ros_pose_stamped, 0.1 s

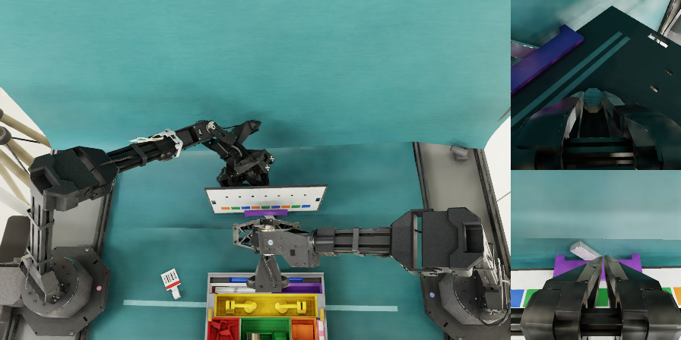R 150 0 47, 40 3 -92, -4 100 1, 0. L 222 -1 107, -46 -64 -62, 0 -70 72, 17. Camera -147 -4 1031, 42 3 -91, 2 -100 -2
right_pose: {position: {x: 0.1505, y: -0.0001, z: 0.0472}, orientation: {x: -0.017, y: 0.978, z: 0.010, w: 0.205}}
right_gripper: {position: 0.0000}
left_pose: {position: {x: 0.2218, y: -0.0014, z: 0.1072}, orientation: {x: 0.895, y: -0.090, z: -0.217, w: 0.378}}
left_gripper: {position: 0.0172}

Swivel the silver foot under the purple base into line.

right_pose: {position: {x: 0.1503, y: -0.0002, z: 0.0471}, orientation: {x: -0.017, y: 0.978, z: 0.009, w: 0.206}}
left_pose: {position: {x: 0.2247, y: 0.0026, z: 0.1035}, orientation: {x: 0.899, y: -0.086, z: -0.216, w: 0.372}}
left_gripper: {position: 0.0000}
